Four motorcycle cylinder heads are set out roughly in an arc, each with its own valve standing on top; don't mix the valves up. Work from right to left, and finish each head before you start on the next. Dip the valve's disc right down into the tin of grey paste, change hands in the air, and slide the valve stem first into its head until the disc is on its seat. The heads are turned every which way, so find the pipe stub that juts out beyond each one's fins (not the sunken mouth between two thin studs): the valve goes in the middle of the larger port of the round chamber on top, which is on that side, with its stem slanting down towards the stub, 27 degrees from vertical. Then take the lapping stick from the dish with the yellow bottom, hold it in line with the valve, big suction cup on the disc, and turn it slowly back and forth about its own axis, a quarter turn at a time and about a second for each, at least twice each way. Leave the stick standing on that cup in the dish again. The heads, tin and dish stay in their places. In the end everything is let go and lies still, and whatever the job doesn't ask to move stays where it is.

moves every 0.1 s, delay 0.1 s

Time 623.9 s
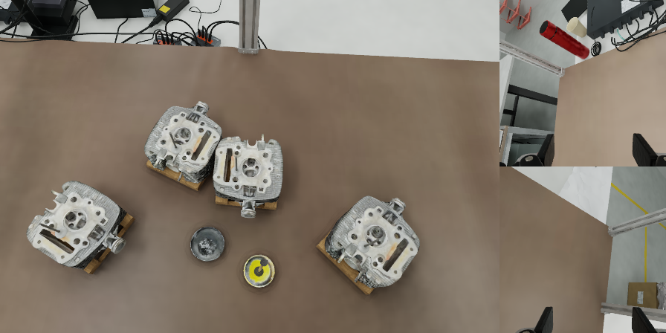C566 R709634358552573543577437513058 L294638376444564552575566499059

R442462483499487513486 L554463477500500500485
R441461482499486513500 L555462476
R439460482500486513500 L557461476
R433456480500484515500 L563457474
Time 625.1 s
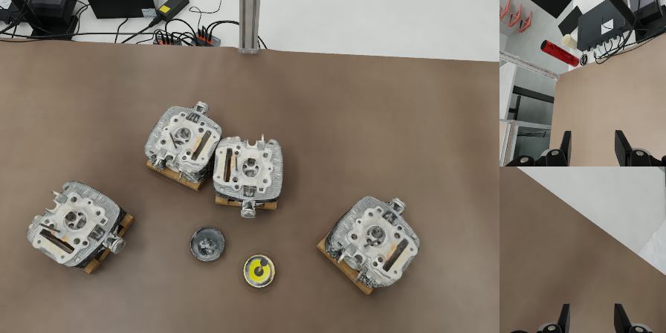C566 R662604345505584554583467544043 L339608358444564552575566499044

R439459483501485513500 L558460476
R432455481502484514500 L564456474
R426451479502482515500 L569453472
R442461484502486512500 L554463478
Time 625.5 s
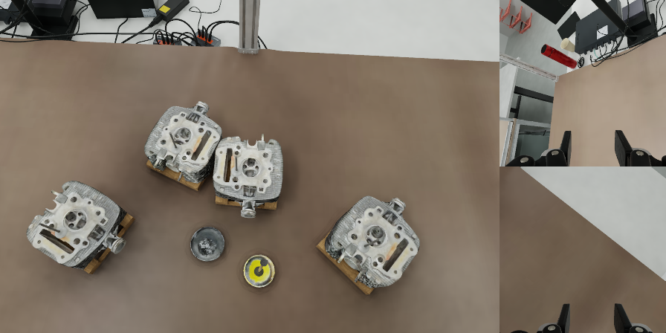C566 R650596342492584554581474553043 L350600353444564552575566499044

R440459483502486513500 L555462477
R439458482503486513500 L557460477
R432454481503484514500 L564456474
R436457482504483515500 L560458476
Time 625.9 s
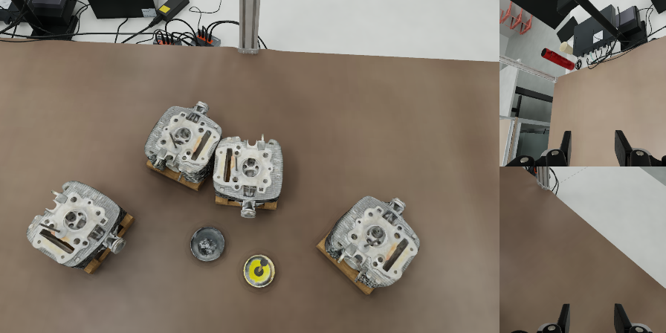C566 R633585337474581553576483563043 L366589347444564552575566499044

R441461483504482516500 L554462478
R458472487503486513500 L538473484
R474482492502490509500 L525483489
R486490495501494505500 L514490494
